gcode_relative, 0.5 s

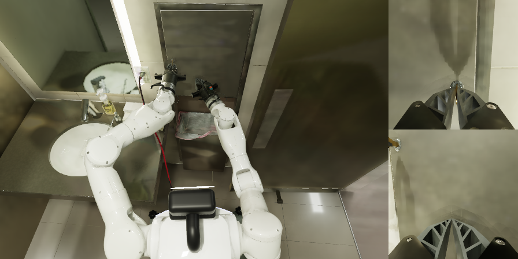R 785 -31 248, 90 44 5, 44 -90 0, 0. L 786 90 357, 99 -10 -1, 10 99 -1, 3. Camera -110 -8 1101, 56 0 -83, -3 -100 -2

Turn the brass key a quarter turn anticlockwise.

T2 G91 G1 X7.1 Y-2.0 Z0.0 A0.0 B0.0 C0.0 S0.4
